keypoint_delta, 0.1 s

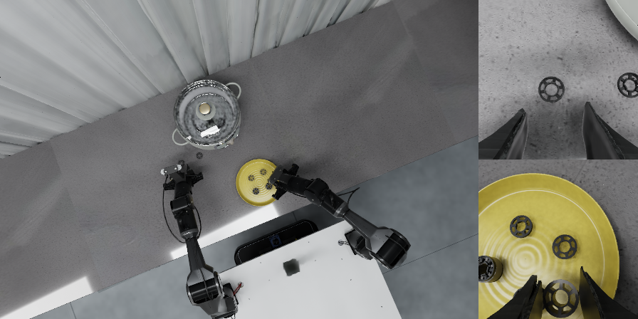R 129 1131 7, -53 83 20, 56 16 81, 25. L -213 1141 31, -17 83 54, 96 0 29, 38. Camera 1185, 0 100 7, 100 0 0

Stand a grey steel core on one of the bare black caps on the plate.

R497499503512503525484494483 L497500501503499502494500498
